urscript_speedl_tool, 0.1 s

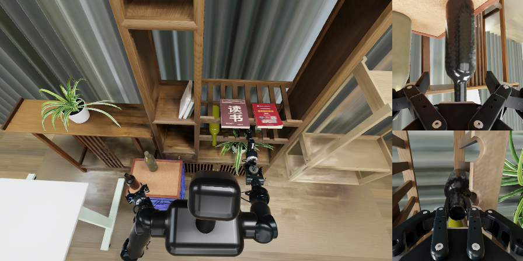R 380 1252 699, 7 11 99, -1 99 -11, 30. L -406 1378 398, -49 49 72, -83 -1 -56, 86. Camera 897, 0 85 52, 100 0 0

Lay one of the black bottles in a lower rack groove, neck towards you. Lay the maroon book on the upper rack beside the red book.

speedl(in_tool([0.000, 0.000, 0.000, 0.00, 0.00, 0.00]), a=5) # right
rq_move(255) # right
speedl(in_tool([0.000, 0.000, 0.000, -0.01, 0.02, -0.02]), a=5) # left
rq_move(0) # left
